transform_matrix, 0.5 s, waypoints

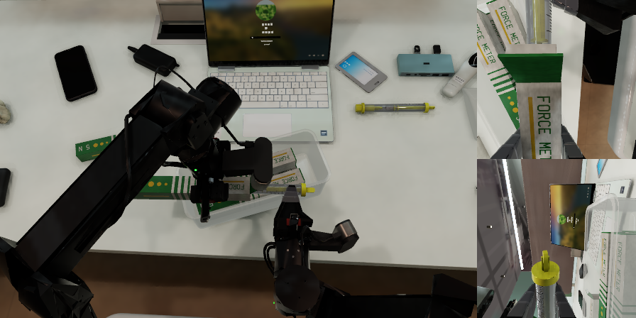R 279 -23 167, 100 0 0, 0 2 -100, 17. L 286 98 178, -1 -16 -99, -100 -2 1, 32. Camera 3 4 850, 45 9 -89, 5 -100 -7
right matrix: 0.002 0.005 1.000 0.279 -1.000 0.019 0.002 -0.023 -0.019 -1.000 0.005 0.167; gripper: 0.017
left matrix: 0.023 -1.000 -0.005 0.286 -0.987 -0.021 -0.162 0.098 0.162 0.009 -0.987 0.178; gripper: 0.032

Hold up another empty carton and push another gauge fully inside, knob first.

right matrix: 0.000 -0.004 1.000 0.279 -1.000 0.005 0.000 0.026 -0.005 -1.000 -0.004 0.164; gripper: 0.032
left matrix: 0.023 -1.000 -0.005 0.286 -0.986 -0.021 -0.163 0.098 0.163 0.009 -0.987 0.178; gripper: 0.027
